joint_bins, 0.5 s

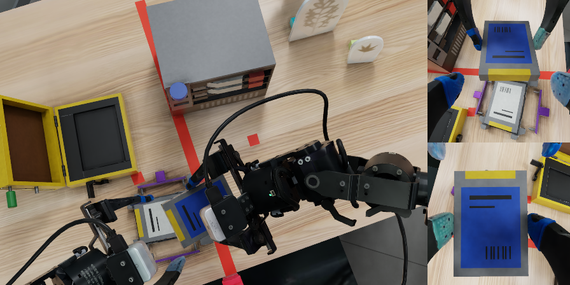R joints 28 48 -72 102 11 30 -9, 192 -5 138, 8 74 -67, 97 11 23, 70. L joints 3 -61 43 107 -6 -27 -11, 183 54 163, 24 -83 -50, -96 -13 -24, 90. Camera 137 -2 817, 21 -8 -98, -35 -94 0

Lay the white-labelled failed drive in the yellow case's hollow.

129 153 133 144 134 133 137 79 111 130 126 138 113 101 183 248
